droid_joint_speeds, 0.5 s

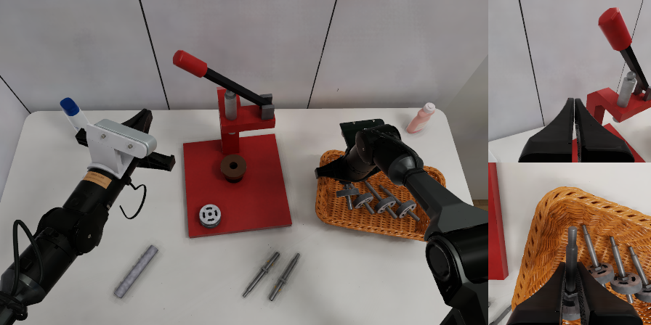R joints 10 109 -77 -4 51 5, 396 -238 114, 17 1 -99, 12 -99 1, 10. L joints -24 72 -49 -12 -11 12, 387 163 376, 93 -33 -12, -34 -94 0, 0. Camera 6 5 927, 47 -1 -88, -2 -100 0

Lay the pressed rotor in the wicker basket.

[0.00, 0.09, 0.09, -0.01, -0.19, 0.02, 1.00, 0.00, 0.00, 0.00, 0.00, 0.00, 0.00, 1.00]
